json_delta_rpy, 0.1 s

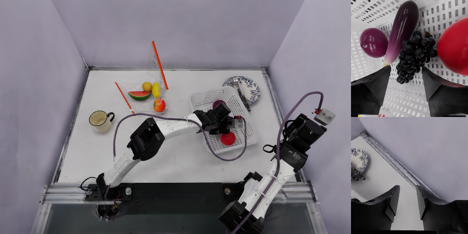R 189 -492 246, 66 -66 -35, -71 -71 0, 34. L 332 -202 62, 44 -53 -73, -88 -6 -48, 67. Camera -170 2 944, 52 1 -86, 0 -100 -1

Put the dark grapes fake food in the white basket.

{"right": {"grip": 0.41}, "left": {"position": {"x": -2.4, "y": 5.7, "z": 4.2}, "rotation": {"roll": 0.1, "pitch": 1.1, "yaw": 0.5}}}
